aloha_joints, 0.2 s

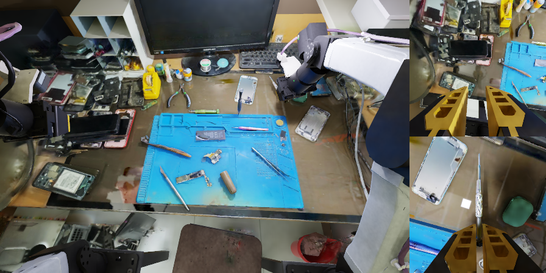R joints 4 129 103 -45 -5 -14, 508 -223 50, 31 11 -94, 32 -95 0, 5. L joints 16 70 69 -64 3 6, 265 340 216, 42 7 -91, 17 -99 0, 25. Camera 61 -6 552, 49 6 -87, 6 -100 -4
[0.285, 1.213, 1.204, -1.124, 0.045, 0.104, 0.26, 0.068, 2.259, 1.799, -0.786, -0.084, -0.242, 0.06]

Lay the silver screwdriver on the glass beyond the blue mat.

[0.285, 1.213, 1.204, -1.125, 0.045, 0.104, 0.27, 0.091, 2.318, 1.840, -0.738, 0.017, 0.063, 0.00]
